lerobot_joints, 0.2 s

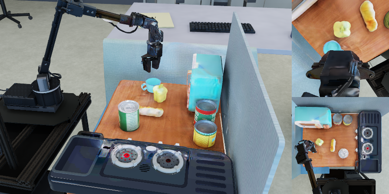R joints 22 23 -8 -2 76 58, 356 135 119, -2 -4 -100, -60 -80 5, 30. Camera 462 -796 598, -11 83 -55, 99 13 -1
{"j1.pos": 21.5, "j2.pos": 23.3, "j3.pos": -7.7, "j4.pos": -1.8, "j5.pos": 76.3, "j6.pos": 58.1, "grip.pos": 63}

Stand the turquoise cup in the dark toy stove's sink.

{"j1.pos": 23.6, "j2.pos": 29.1, "j3.pos": -13.5, "j4.pos": -2.1, "j5.pos": 78.8, "j6.pos": 63.8, "grip.pos": 61}
